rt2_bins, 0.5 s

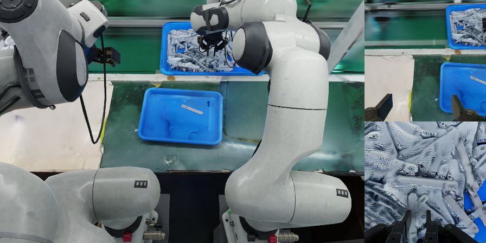R 724 -100 20, 0 -1 -100, -7 -100 1, 26. L 344 258 385, 46 1 -89, 0 -100 -1, 88. Camera -119 16 923, 47 1 -88, 1 -100 -1

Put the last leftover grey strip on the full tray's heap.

0 91 139 170 128 128 165 179 128 128 128 128 128 128 1
